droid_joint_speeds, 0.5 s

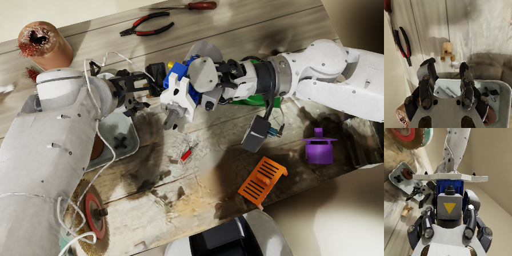R joints 23 -56 -31 -83 -63 13 -44, 496 41 259, 10 99 8, 20 -10 97, 65. L joints -31 -75 64 -59 24 -40 19, 597 128 56, 24 -50 -83, -94 10 -33, 54. Camera 344 107 703, 19 -11 -98, -31 -95 4

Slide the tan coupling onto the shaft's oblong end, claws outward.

[0.00, 0.00, 0.00, 0.00, 0.00, 0.00, 0.00, 0.80, 0.12, -0.09, -0.01, 0.12, -0.07, 0.03, -0.07, 0.55]
